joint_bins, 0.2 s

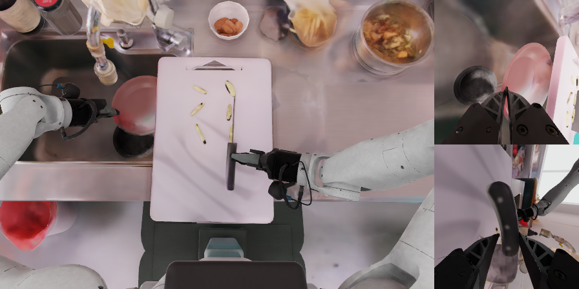R joints -168 57 97 -115 -22 16 -52, 276 -22 80, 22 92 -33, -3 35 94, 37. L joints 44 -21 -13 -76 -119 45 -4, 425 316 -14, 27 -51 -81, 20 -80 57, 3. Camera 140 11 861, 21 1 -98, 1 -100 -1

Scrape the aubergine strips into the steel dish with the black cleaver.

125 132 134 127 132 131 132 0 127 128 129 128 128 128 128 0
